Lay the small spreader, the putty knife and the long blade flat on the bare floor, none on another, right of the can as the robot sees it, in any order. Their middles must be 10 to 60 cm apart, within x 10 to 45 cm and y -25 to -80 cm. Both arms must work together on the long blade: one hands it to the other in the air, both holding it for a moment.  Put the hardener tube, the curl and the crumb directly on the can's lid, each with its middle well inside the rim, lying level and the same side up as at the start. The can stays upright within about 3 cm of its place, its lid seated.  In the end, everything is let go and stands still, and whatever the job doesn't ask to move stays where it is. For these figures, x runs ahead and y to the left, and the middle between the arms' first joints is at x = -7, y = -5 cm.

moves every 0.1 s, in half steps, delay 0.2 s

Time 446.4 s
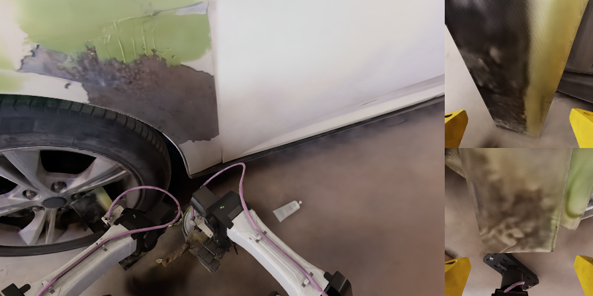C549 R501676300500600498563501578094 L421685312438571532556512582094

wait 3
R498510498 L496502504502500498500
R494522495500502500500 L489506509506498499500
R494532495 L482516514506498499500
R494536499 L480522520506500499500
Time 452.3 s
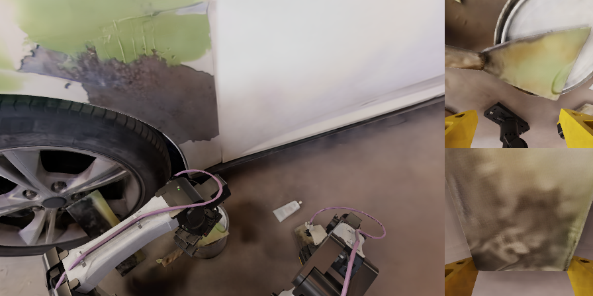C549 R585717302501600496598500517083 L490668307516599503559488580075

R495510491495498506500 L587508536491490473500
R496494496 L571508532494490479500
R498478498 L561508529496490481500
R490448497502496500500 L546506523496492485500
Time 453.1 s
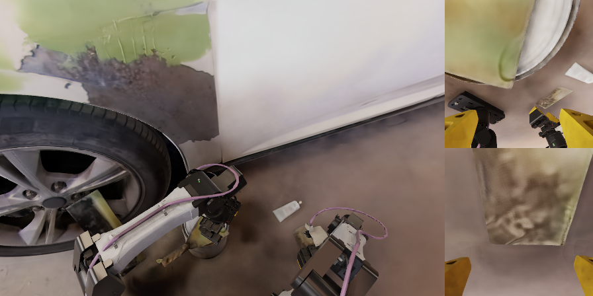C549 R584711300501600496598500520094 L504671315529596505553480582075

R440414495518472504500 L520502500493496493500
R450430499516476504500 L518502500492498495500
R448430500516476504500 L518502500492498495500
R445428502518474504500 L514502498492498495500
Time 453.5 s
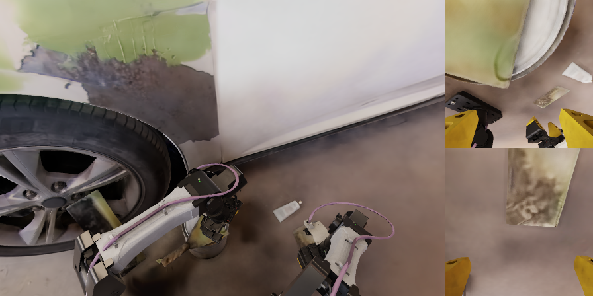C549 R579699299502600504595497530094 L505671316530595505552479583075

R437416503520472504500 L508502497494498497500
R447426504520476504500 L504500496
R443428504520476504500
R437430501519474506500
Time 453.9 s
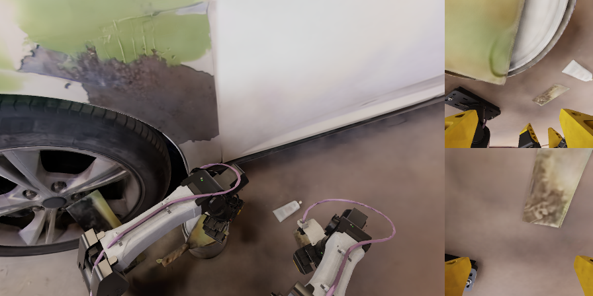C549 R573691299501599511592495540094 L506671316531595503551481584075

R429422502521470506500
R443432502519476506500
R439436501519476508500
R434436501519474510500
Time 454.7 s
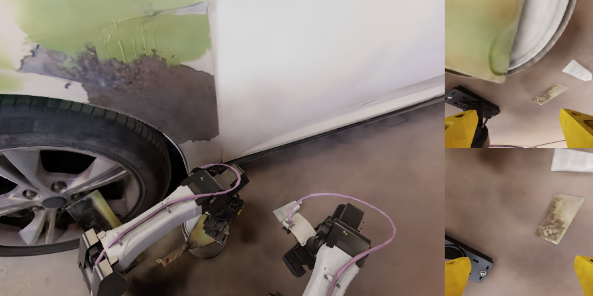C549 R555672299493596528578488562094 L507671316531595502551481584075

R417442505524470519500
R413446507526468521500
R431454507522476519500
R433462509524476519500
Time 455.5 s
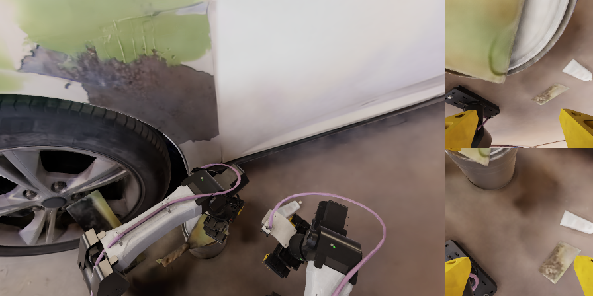C549 R537661301472588539561485578094 L507671316531595502551481584075

R462486512516488518500
R462490512516488516500
R464488512514488516500
R468490513514488516500
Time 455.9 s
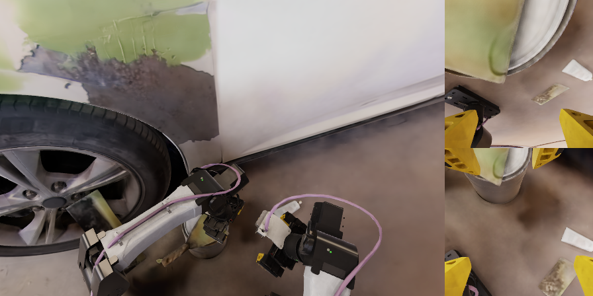C549 R531660301463583543556483581094 L507671316531595502551481584075

R470488513514490516500
R470490513515490514500
R473488511515490512500
R479486508513494509500
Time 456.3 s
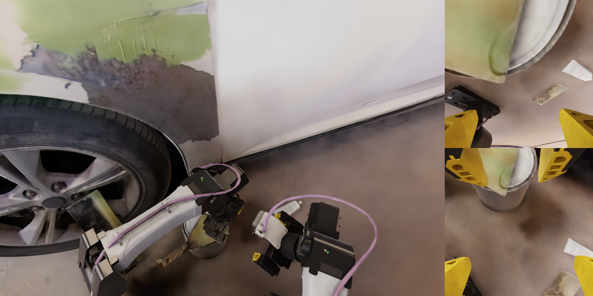C549 R528660302457579543553483583094 L507671316531595502551481584075

R485486506509496507500
R487486505507498507500
R487488505507498507500
R487488505507498507500
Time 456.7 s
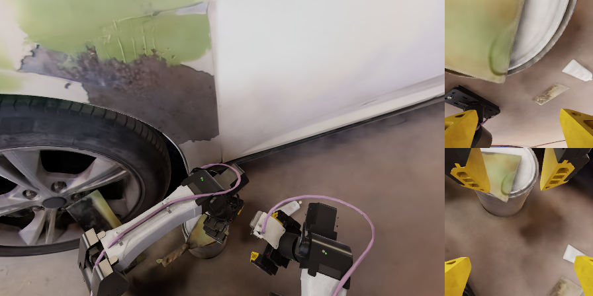C549 R527660303455578544551482584094 L507671316531595502551481584075

R490490503506498505500
R494494501
R498496502
R500498500
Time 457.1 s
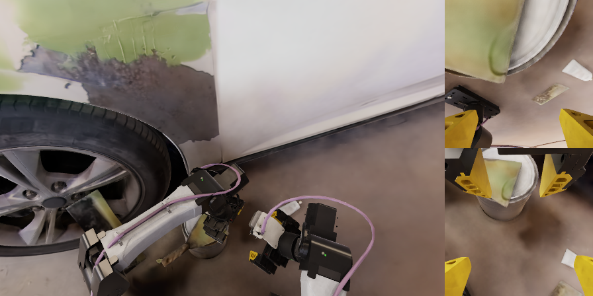C549 R526659303453576546550480584094 L507671316531595502551481584075

hold
hold
L494500499500500502519
L488498501500500504519
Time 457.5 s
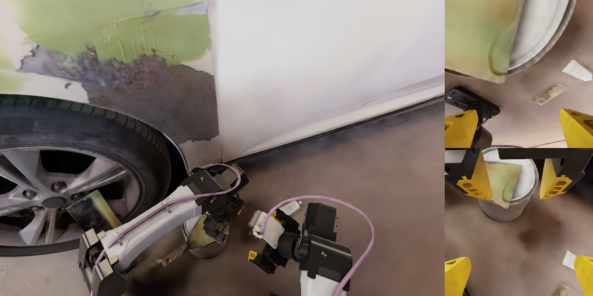C549 R525659303453575546550480584094 L507671316531595502551481584075

L470498499501500510511
L454496499502500516500
L428496498503500526500
L410492498506500533500
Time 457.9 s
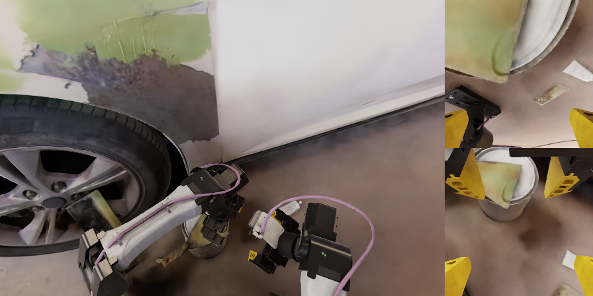C549 R525659303453575546550480584094 L505671315529596502551483584094

L396490497508500535500
L388486494510502537500
L380486489512504538500
L377490485512504540500
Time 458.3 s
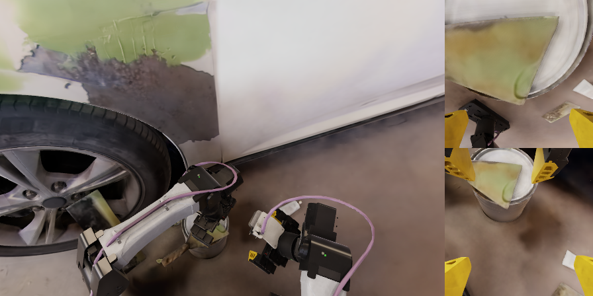C549 R525659303453575546550480584094 L494672316514599503553490584094

L375496484512504540500
L379500487514504540500
L379502487514504540500
L381504487514506540500
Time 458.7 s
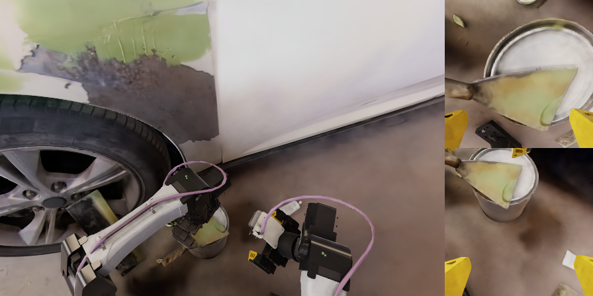C549 R525659303453575546550480584094 L478672314496600507555496584094

L382504489516506540500
L382506491516506540500
L384508491516506538500
L384510491516506538500
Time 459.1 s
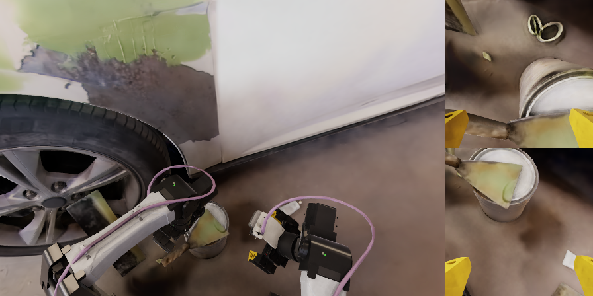C549 R525659303453575546550481584094 L463675312479597512556501583094

L388510494518506536500
L392512496520506536500
L394514498520506536500
L396514499520506536500
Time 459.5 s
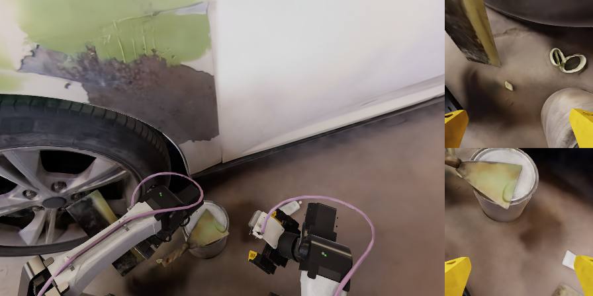C549 R525659303453575546550481584094 L447678310464592517556507582094

L425506502515504528500
L431504503515504526500
L437504505516504524500
L430510498513504526500
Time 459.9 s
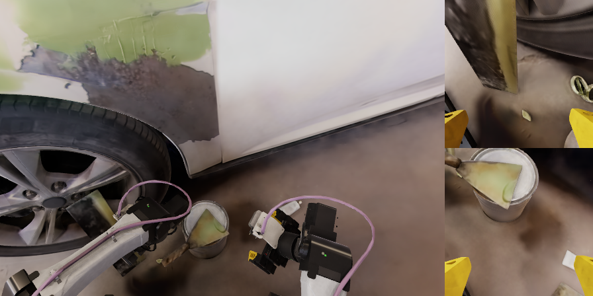C549 R525659303453575546550481584094 L436681309452585522556510582094

L448502500512504519500
L456500501510506517500
L460498502510504517500
L458502497508504517500
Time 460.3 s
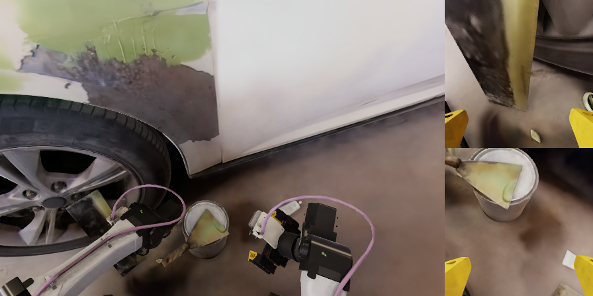C549 R525659303453575546550481584094 L429683309446580525556511582094

L462500498508502517500
L464498498506502515500
L466498498506502515500
L464498496506502515500
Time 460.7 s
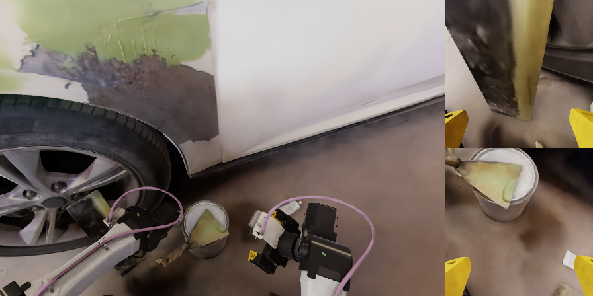C549 R525659303453575546550481584094 L425685309443577527555512583094

L466500494506504515500
L470498495507504513500
L478494498505504511500
L482492498505502509500
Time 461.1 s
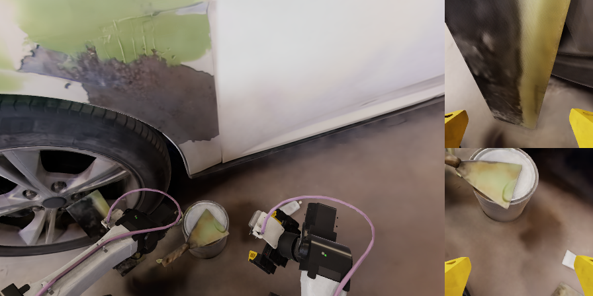C549 R525659303453575546550481584094 L422686308440575528555513582094

L482492498505502509500
L484494498503502506500
L484494496503502506500
L486494496503500506500
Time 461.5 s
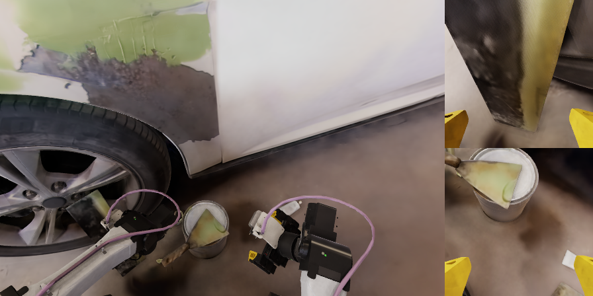C549 R525659303453575546550481584094 L421685309440574529555513582094

L490496497
L494498497
hold
hold
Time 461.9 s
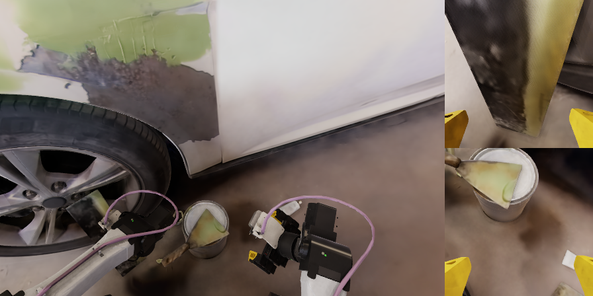C549 R525659303453575546550481584094 L420685309438572530555513582094

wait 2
L498502500
L496504500
L491510505500498498500
L487516509500498496500
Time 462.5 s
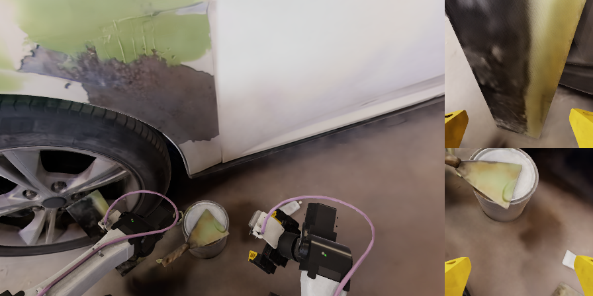C549 R525659303453575546550481584094 L419685308437572530555514582094

L482524514
L482528518
L480526514503504494500
L483520508503504494500
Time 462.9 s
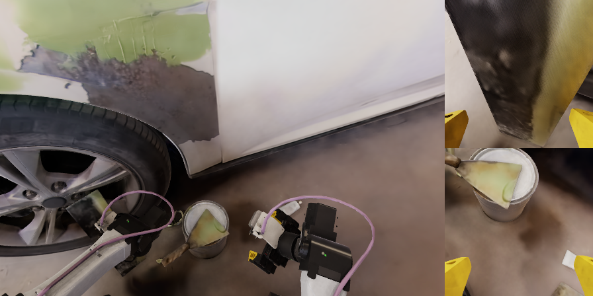C549 R525659303453575546550481584094 L415688308436572527552515584094

L489514507505506494500
L499508508502506496500
L505506509500506496500
L507504509
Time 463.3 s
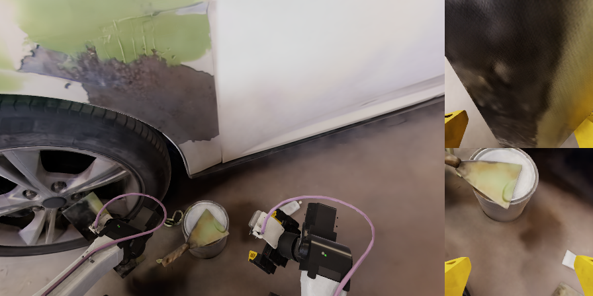C549 R525659303453575546550481584094 L412690308437572529553513584094

L505504509
L501510510
L499514512
L496516514
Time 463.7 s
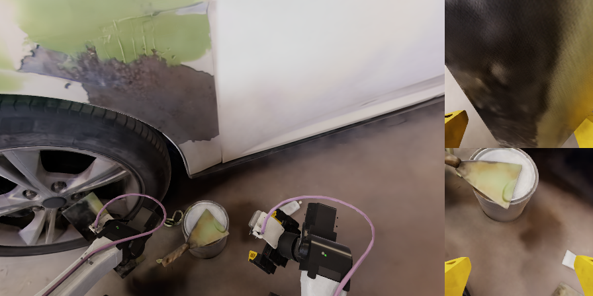C549 R525659303453575546550481584094 L412690308437572529554514583094

L498516514
L498516516
L498518516
L502514514
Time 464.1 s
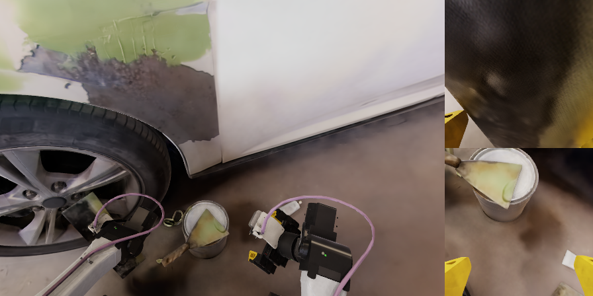C549 R525659303453575546550481584094 L409693309437572528553514583094

L507510513
L507508511
L507508511
L507508509
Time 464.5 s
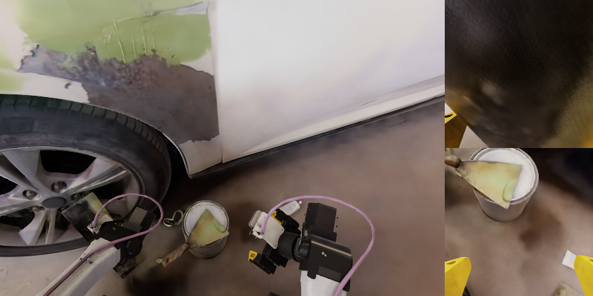C549 R525659303453575546550481584094 L409693309437572528553514583094

L507508511
L507508511
L507508511
L507508511
L507502509507512493500
L509496507513524491500
L509496507513522491500
L511496511507516493500
L511502513500510496500
L511506513498506496500
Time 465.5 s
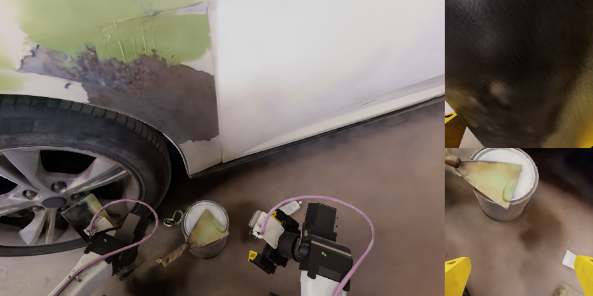C549 R525659303453575546550481584094 L408692308441571538560508580094

L511506511500504496480
L511506511501504494480
L509506509500502496487
L509506507500502496487
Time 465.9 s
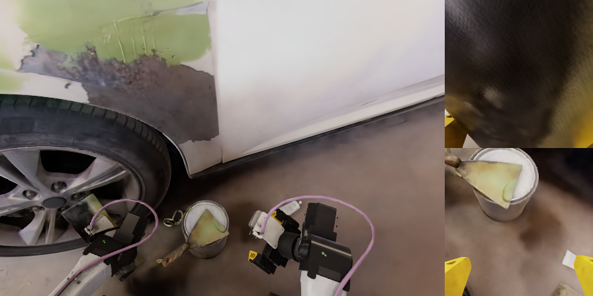C549 R525659303453575546550481584094 L409692309441571538561509579088

L509506509500502496488
L509504509
L509504507
L510500505504502496490
L510496503506502497490
L513486495514502500490
L515476488520502502490
L517458472529498507490
L509442459535494512490
L520424448527492509490
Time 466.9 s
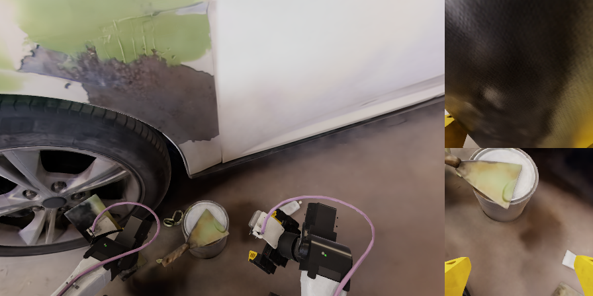C549 R525659303453575546550481584094 L413691308444570545565504576088

L528410443518490502490
L543412458509490493490
L547428473501490488490
L551452479494490483490
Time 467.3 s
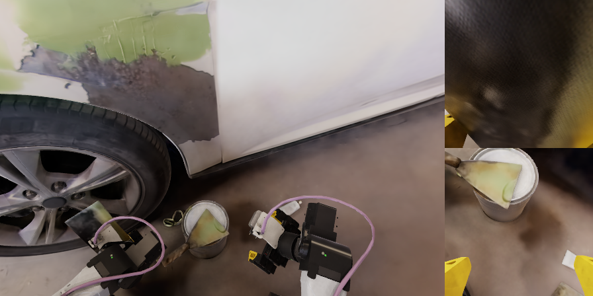C549 R525659303453575546550481584094 L423681302449567554569495572088

L560462482490494479490
L570466486489498475490
L574468488487498474490
L576472490487500474490
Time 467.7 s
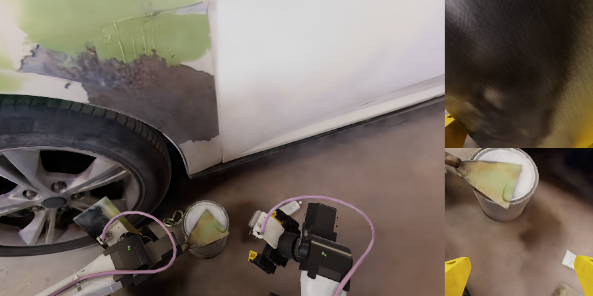C549 R525659303453575546550481584094 L434675302456574551568491573088

L577474492485500474490
L581476495485500474490
L585476497485500472490
L587478499485500470490
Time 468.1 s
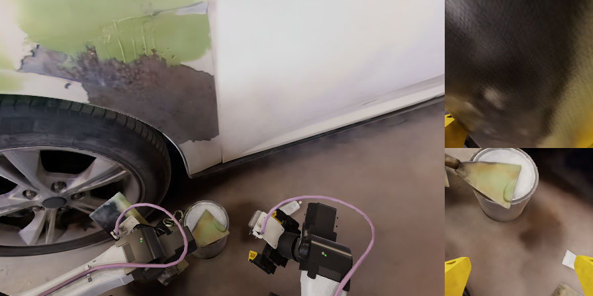C549 R525659303453575546550481584094 L448672302467583546567487573088

L591480500487500468490
L594480504488498466490
L598480507488498464490
L599482513486498462490
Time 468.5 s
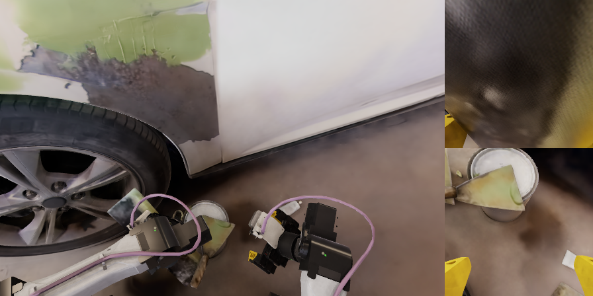C549 R525659303453575546550481584094 L460670303478589540566484573088

L599484515486498460490
L601484519484498458490
L598488521484498460490
L598488525482498458490
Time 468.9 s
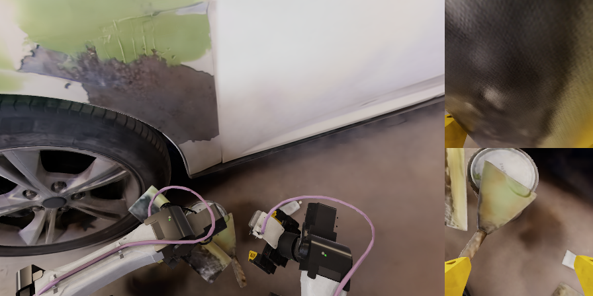C549 R525659303453575546550481584094 L475669305493594533563478574088

L600490527482500458490
L572488518487500468490
L568488520487502468490
L564486519487502468490
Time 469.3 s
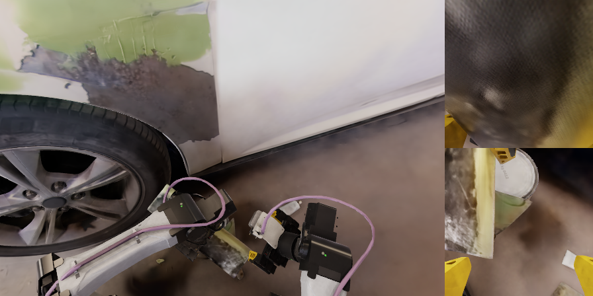C549 R525659303453575546550481584094 L489670310511597524557475578088

L564486525487500468490
L552486520493502475490
L547486515494502477490
L541484513494502479490
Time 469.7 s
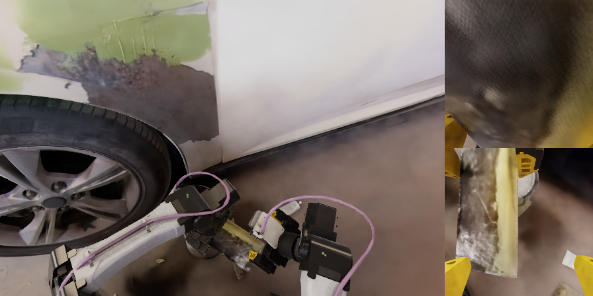C549 R525659303453575546550481584094 L496671312521596517554474580088

L540484516494502479490
L536484518496502481490
L534484516496502483490
L533484514498502484490
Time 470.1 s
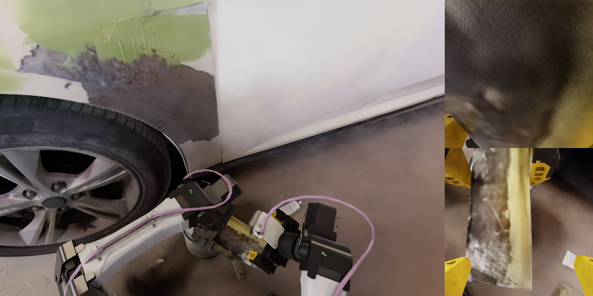C549 R525659303453575546550481584094 L500672314527595513553474581088

L533482514498502484490
L531484513498500484490
L527482513498500486490
L521482510499500488490
